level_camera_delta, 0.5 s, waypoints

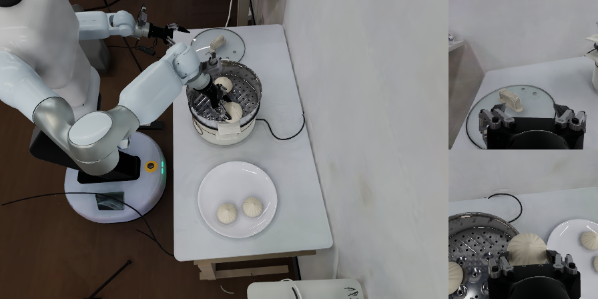R 23 918 614, 50 86 -1, -2 0 -100, 68. L -170 1063 1115, 93 38 5, -1 15 -99, 90. Camera 1184, 0 89 45, 100 0 0

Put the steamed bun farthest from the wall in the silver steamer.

R512566584500496501472
